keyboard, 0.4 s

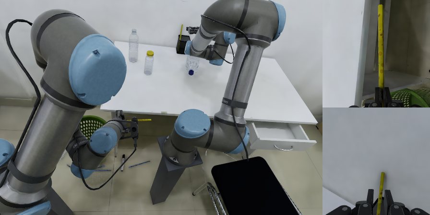R 261 566 1141, -53 34 78, 84 6 54, 17. L -63 749 529, 14 67 72, 14 71 -69, 6. Camera 1478, 11 76 64, 99 -15 0

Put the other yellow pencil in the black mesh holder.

L> a20 r34 s18 i2 l1 x6
